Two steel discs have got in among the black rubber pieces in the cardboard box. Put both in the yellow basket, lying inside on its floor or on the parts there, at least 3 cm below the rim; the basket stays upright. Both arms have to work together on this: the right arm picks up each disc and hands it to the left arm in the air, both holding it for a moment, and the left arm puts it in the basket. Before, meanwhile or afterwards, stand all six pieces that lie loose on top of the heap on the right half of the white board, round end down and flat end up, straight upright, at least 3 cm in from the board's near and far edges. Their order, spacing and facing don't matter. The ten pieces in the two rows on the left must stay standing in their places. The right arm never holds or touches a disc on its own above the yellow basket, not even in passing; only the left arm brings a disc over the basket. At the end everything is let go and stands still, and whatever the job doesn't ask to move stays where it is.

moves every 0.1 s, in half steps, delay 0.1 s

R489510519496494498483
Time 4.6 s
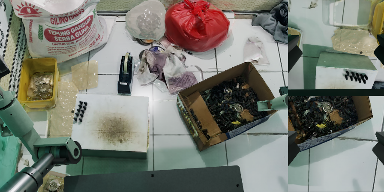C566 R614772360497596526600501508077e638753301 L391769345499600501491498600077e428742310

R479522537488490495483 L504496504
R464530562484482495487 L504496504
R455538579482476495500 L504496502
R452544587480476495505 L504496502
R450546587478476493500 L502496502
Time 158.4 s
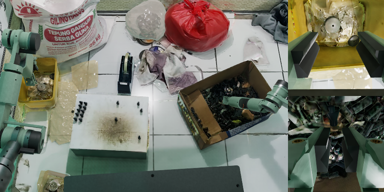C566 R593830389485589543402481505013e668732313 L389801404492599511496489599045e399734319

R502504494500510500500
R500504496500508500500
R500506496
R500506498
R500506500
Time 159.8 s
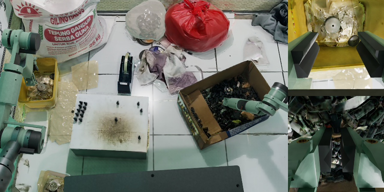C566 R593831388487589544403481512009e667734312 L389801404492599511496489599045e399734319

R502500500500500500495
R502502500500500500495
R500498500500500500507
R502492500
R502488500
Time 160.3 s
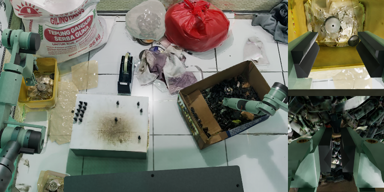C566 R593831388487589544403480512009e667734312 L389801404492599511496489599045e399734319

R500482500
R500488500
hold
hold
hold
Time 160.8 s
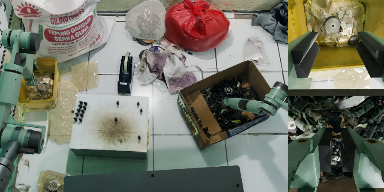C566 R594829388488589544402481512009e668733312 L389801404492599511496489599045e399734319

R498492498
R496482494
R491486483
R488496475
R490506477
R493512483
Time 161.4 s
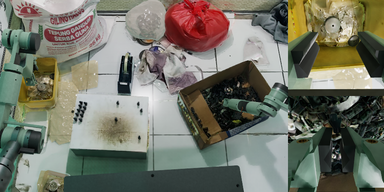C566 R592826385488589544403481512009e669733312 L389801404492599511496489599045e399734319

R497516492
R498516498
R498508498500500500514
R500502500502500500509
R500500500500500500507
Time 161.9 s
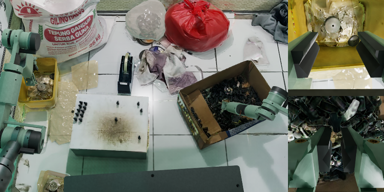C566 R591828383487589544403481511014e668734311 L389801404492599511496489599045e399734319

R500500500
R500506498
hold
hold
hold
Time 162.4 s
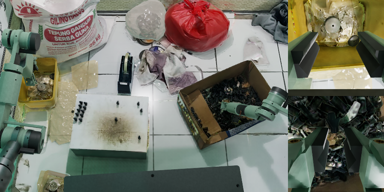C566 R591829382487589544403480512017e668734311 L389801404492599511496489599045e399734319

R500488500
R500476500
R500484494488500495500
R499494490479498491500
R497498490471496488500
R497502486467496486500
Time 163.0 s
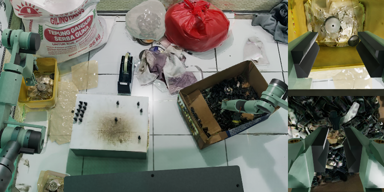C566 R592826381491594534402487512017e665732316 L389801404492599511496489599045e399734319

R495500488467496488500
R493500487469496488500
R495502492477498490500
R494504494486498495500
R498504498494500500500
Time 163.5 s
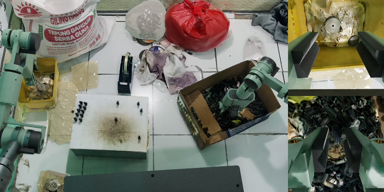C566 R591827378501600509401500510017e653730328 L389801404492599511496489599045e399734319

hold
hold
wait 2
R498504500
R496510500
R496512500
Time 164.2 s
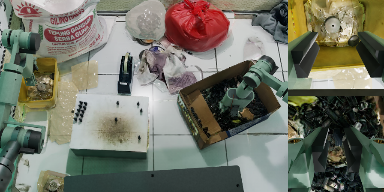C566 R591828377502600507401501510017e652730328 L389801404492599511496489599045e399734319

R498512500
R500508500e490512493
Re492510493
hold
hold
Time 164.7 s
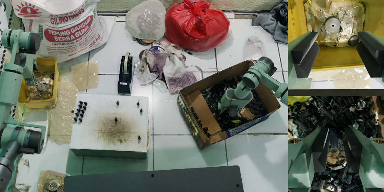C566 R590830378501600507401500510017e651731327 L389801404492599511496489599045e399734319

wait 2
R502502500
R504502498
R502502498500498498495
R502500498500498498495
R502500500500500500495
R500500500500500500495
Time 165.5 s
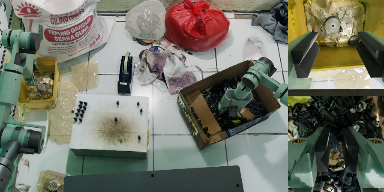C566 R590830378501600507400501509013e650732327 L389801404492599511496489599045e399734319

R500500500500500500495
R500500500500500500495
R500500500500500500495
R500500500500500500495
R502500502500500500495
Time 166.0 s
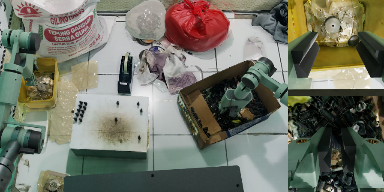C566 R590830378501600507400501509010e651732327 L389801404492599511496489599045e399734319

R500490500500500500507
R500480498
R500476498
R498476500
R498486500
